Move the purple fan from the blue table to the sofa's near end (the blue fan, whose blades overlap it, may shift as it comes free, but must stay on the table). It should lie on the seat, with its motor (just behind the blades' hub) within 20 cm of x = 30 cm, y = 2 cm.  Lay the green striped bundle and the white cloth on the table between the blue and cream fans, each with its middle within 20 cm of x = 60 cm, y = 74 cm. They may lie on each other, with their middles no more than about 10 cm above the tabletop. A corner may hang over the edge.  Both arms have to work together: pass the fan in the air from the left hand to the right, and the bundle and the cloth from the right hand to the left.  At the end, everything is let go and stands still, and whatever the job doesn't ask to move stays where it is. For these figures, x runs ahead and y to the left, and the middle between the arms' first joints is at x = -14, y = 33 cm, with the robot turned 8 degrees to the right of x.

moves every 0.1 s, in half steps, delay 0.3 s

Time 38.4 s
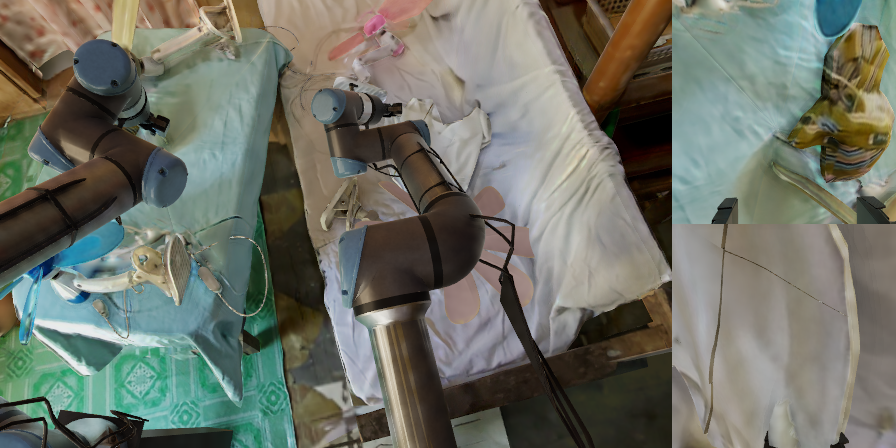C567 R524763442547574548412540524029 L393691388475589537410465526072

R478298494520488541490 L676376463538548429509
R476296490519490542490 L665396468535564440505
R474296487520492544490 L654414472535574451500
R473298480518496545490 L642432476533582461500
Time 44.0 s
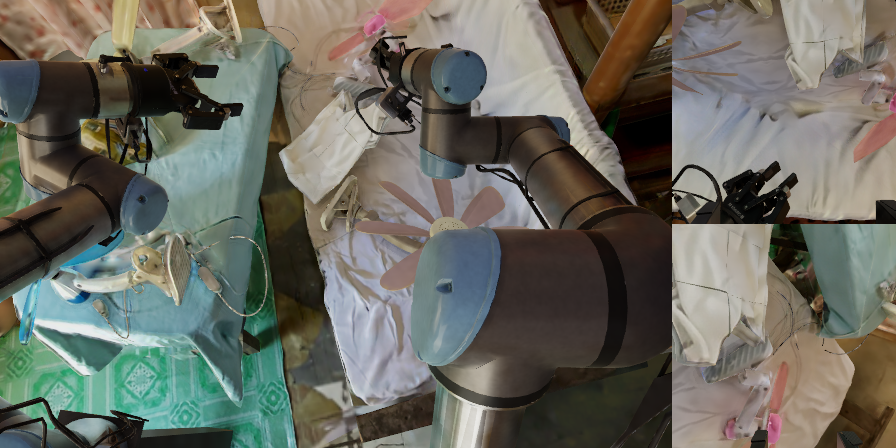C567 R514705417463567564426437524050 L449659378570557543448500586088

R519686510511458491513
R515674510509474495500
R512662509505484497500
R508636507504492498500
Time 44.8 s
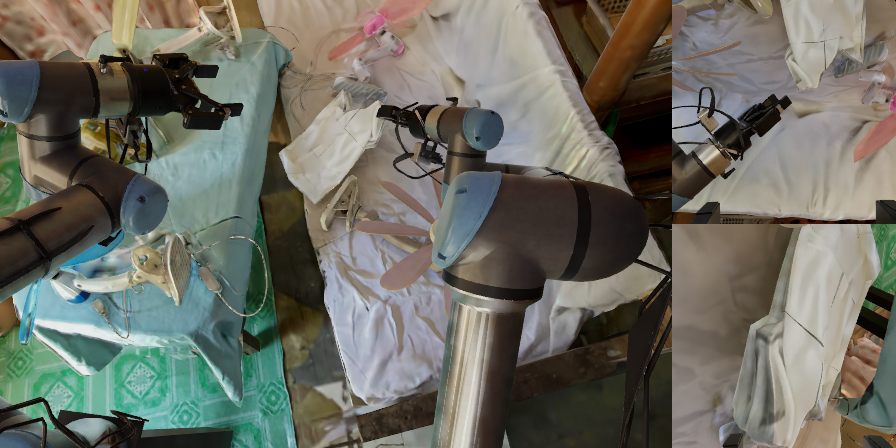C567 R518745419449565557420441497070 L449659378570557543448500586088

R501512502
R501506502
hold
hold
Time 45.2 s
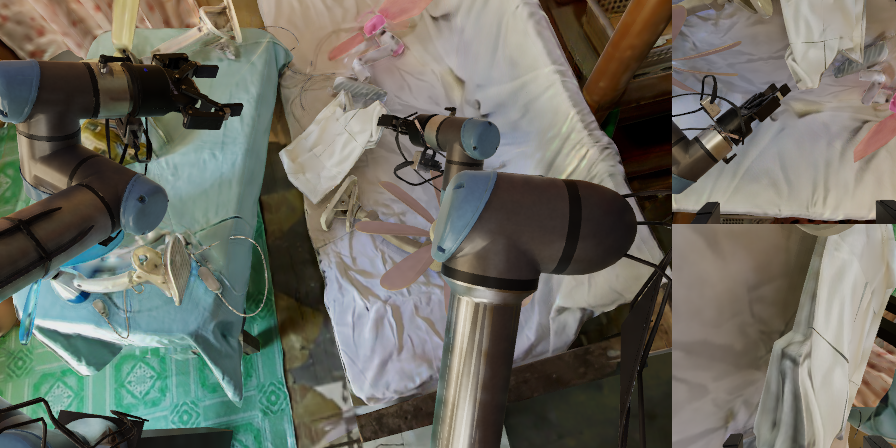C567 R518751419449565557420441496070 L449659378570557543448500586088

hold
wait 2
R489514506500500500511
R482532512500500500511
R474546519500500500517
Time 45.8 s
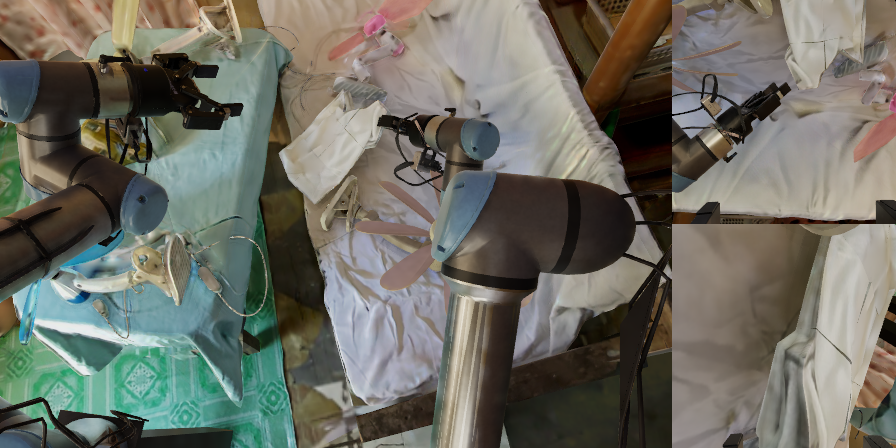C567 R518751419449565557419441496070 L449659378570557543448500586088

R468556525500500500517
R466554530500500500507
R467550532500500500507
R466546533
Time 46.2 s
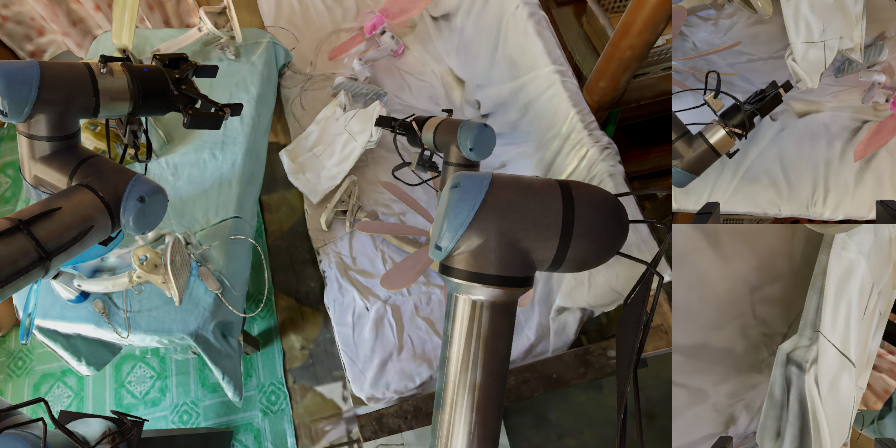C567 R516756422449565557419441496084 L449659378570557543448500586088

R467544532
R469542531
R471540530
R478530521498500501460
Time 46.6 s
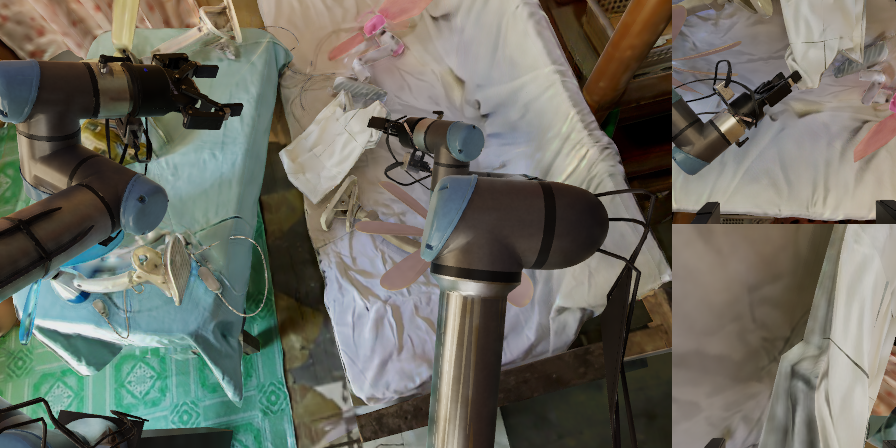C567 R512761425449565557420441495087 L449659378570557543448500586088

R484520516498500501460
R490512508498500501460
R493506504
R496504502499500498460
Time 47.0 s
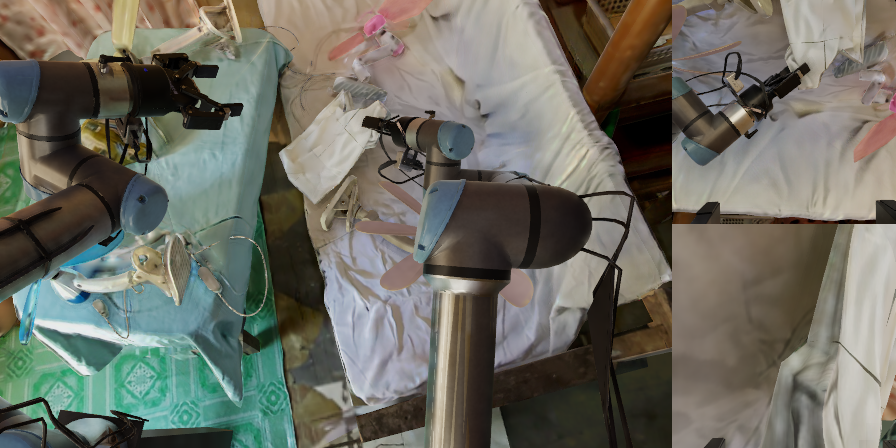C567 R509765428449565557420441495087 L449659378570557543448500586088

R498504501499500498460
R496484500497502499460
R493464499495504498460
R488438500491506500467
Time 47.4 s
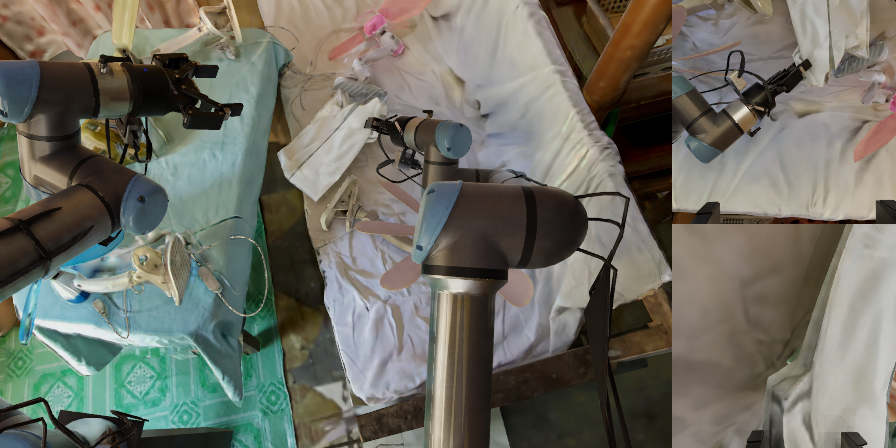C567 R509765429449565556420441496047 L449659378570557543448500586088

R485416502488508500483
R483402498482512501492
R484390495477516499493
R485378490465524499500
